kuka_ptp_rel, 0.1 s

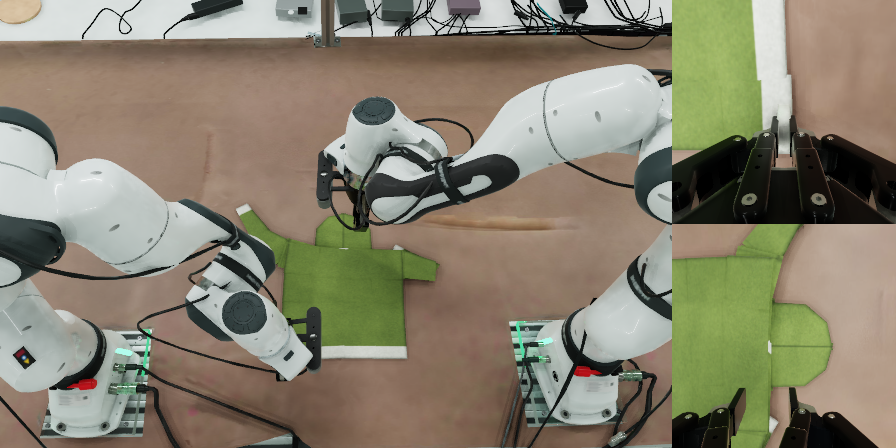R joints 26 12 33 -127 -5 137 -25, 276 -55 141, -6 5 -100, 100 -5 -6, 43. L joints -46 13 -34 -155 46 171 -35, -1 99 24, 0 -15 -99, -100 2 0, 12. Camera -233 20 1125, 45 -2 -89, -3 -100 1

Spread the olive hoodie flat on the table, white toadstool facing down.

R: PTP_REL {A1 0.09, A2 2.13, A3 -0.72, A4 2.84, A5 -1.09, A6 -1.33, A7 -0.19}
R: GRIP(42.8)
L: GRIP(0.1)
